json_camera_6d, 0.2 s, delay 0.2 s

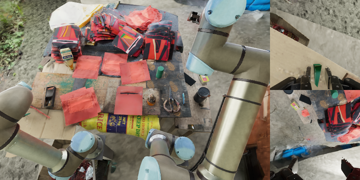R 290 -273 597, 30 -31 90, -92 -34 19, 87. L -833 178 1076, 0 47 88, -43 -80 42, 31. Camera 1054, 0 -48 -88
{"right": {"position": [0.290, -0.273, 0.597], "rotation": [-0.248, 0.888, 0.388, -0.922, -0.339, 0.188], "gripper": 0.087}, "left": {"position": [-0.833, 0.178, 1.076], "rotation": [-0.902, 0.381, -0.203, -0.431, -0.796, 0.425], "gripper": 0.031}}

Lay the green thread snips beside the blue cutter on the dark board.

{"right": {"position": [0.290, -0.273, 0.597], "rotation": [-0.248, 0.887, 0.389, -0.921, -0.340, 0.189], "gripper": 0.088}, "left": {"position": [-0.834, 0.182, 1.082], "rotation": [-0.906, 0.374, -0.198, -0.424, -0.798, 0.428], "gripper": 0.031}}
